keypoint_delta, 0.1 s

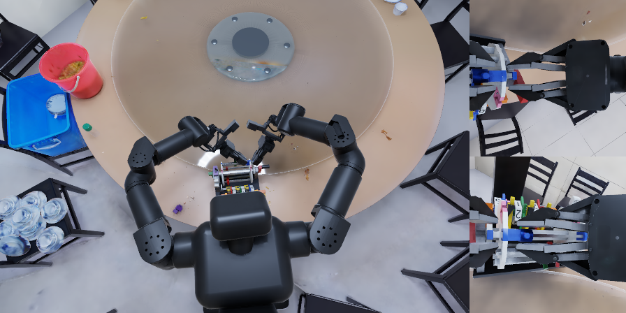R 80 1084 357, -48 59 -64, -9 70 71, 24. L 22 1080 357, 76 50 -42, 6 -70 -71, 24. Camera 1258, -2 94 33, 100 2 0

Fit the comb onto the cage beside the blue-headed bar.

R500500500500497497500503503 L486491507499503503500497496
